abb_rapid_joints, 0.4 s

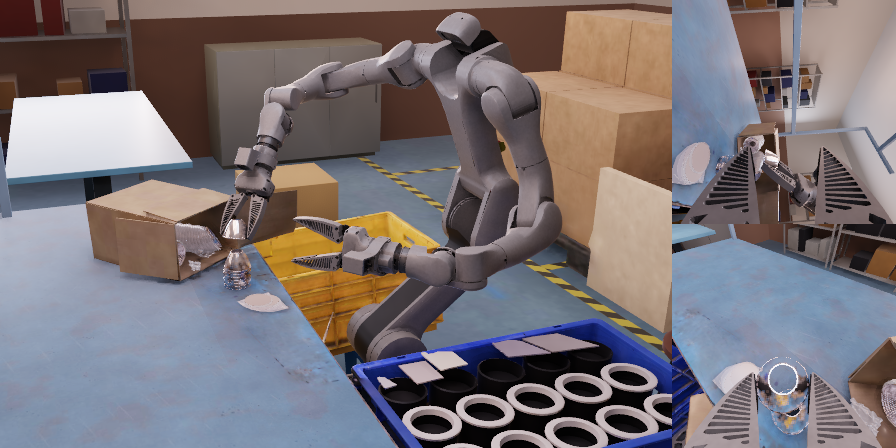R joints -17 -67 -62 -119 80 -47 -6, 568 -87 156, 47 49 -73, 70 -71 -3, 69. L joints 89 11 -30 -103 -100 69 -8, 480 162 213, 72 -69 3, -7 -3 100, 87. Camera 968 1747 857, -32 -88 -34, -94 34 0
T_ROB_R: MoveAbsJ [-17.3,-67.2,-62.4,-118.8,80.5,-46.9,-5.6], vmax, fine, tool0;
T_ROB_R: g_MoveTo 69.4;
T_ROB_L: MoveAbsJ [88.9,10.5,-29.9,-103.5,-100.5,69.0,-8.1], vmax, fine, tool0;
T_ROB_L: g_MoveTo 87.4;

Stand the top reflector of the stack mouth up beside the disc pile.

T_ROB_R: MoveAbsJ [-27.9,-71.3,-62.8,-121.8,69.9,-21.9,1.7], vmax, fine, tool0;
T_ROB_R: g_MoveTo 64.5;
T_ROB_L: MoveAbsJ [87.9,14.4,-22.2,-96.5,-119.2,64.3,2.5], vmax, fine, tool0;
T_ROB_L: g_MoveTo 88.3;
